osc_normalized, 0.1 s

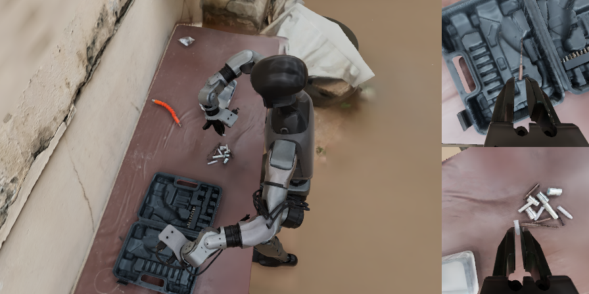R 212 -101 59, -32 12 -94, 38 92 -1, 6. L 257 369 69, 44 -25 -86, -47 -88 1, 14. Camera 73 674 1119, 10 -55 -83, -98 -19 1

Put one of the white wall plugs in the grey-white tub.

[0.011, -0.038, 0.004, -0.007, -0.005, -0.026, 1.00, 0.000, 0.000, 0.000, 0.000, 0.000, 0.000, 0.68]
